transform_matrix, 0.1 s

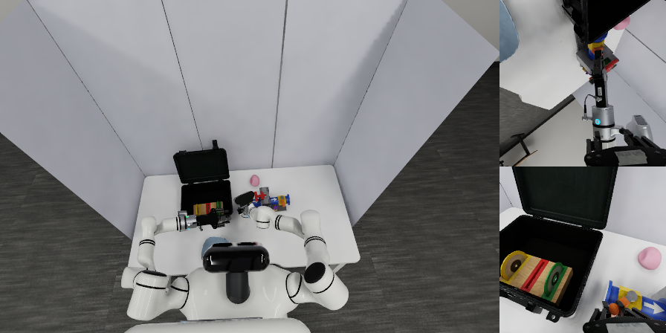R 470 -8 116, 55 27 -79, 44 -90 0, 17. L 349 68 270, 21 -94 -25, 82 3 58, 43. Camera -125 -44 1376, 56 -1 -83, -4 -100 -2
right matrix: 0.705 0.442 0.555 0.470 0.347 -0.897 0.273 -0.008 0.618 0.000 -0.786 0.116; gripper: 0.017
left matrix: 0.540 0.815 0.209 0.349 0.327 0.025 -0.945 0.068 -0.776 0.578 -0.253 0.270; gripper: 0.043

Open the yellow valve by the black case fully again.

right matrix: 0.707 0.440 0.554 0.478 0.345 -0.898 0.272 0.002 0.617 -0.001 -0.787 0.115; gripper: 0.013
left matrix: 0.540 0.816 0.209 0.349 0.327 0.026 -0.945 0.068 -0.776 0.578 -0.253 0.270; gripper: 0.044
